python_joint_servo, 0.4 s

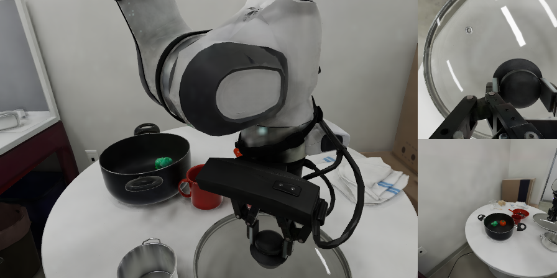R joints -29 27 -2 -132 3 159 -29, 445 -266 98, -1 1 -100, 7 100 1, 45. Camera 133 -361 429, 77 48 -42, 50 -86 -6
arm.servo_j([-0.498, 0.477, -0.041, -2.298, 0.047, 2.778, -0.505])
arm.gripper.move(0.045)

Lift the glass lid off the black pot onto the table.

arm.servo_j([-0.500, 0.585, -0.041, -2.235, 0.050, 2.827, -0.513])
arm.gripper.move(0.005)
